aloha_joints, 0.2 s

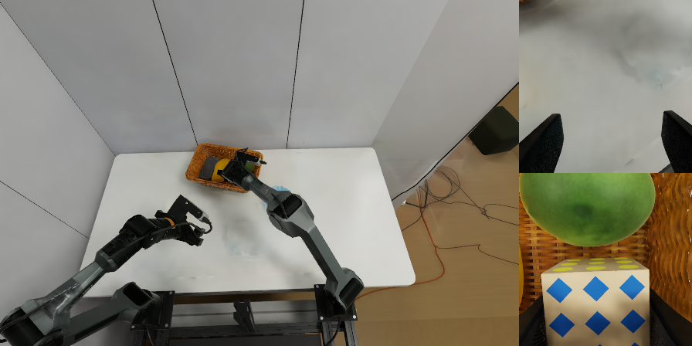R joints 43 140 -117 -22 55 68, 463 11 56, 41 -5 -91, -28 -96 -8, 54. L joints -37 59 -42 2 49 -4, 200 151 219, 40 -29 -87, -59 -81 0, 70. Camera -132 -49 1020, 54 -2 -84, -4 -100 -1
[-0.647, 1.035, -0.735, 0.028, 0.848, -0.076, 0.70, 0.749, 2.446, -2.034, -0.388, 0.962, 1.194, 0.55]

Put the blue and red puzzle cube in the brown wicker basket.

[-0.647, 1.035, -0.735, 0.028, 0.848, -0.076, 0.71, 0.749, 2.436, -2.025, -0.393, 0.952, 1.198, 0.13]
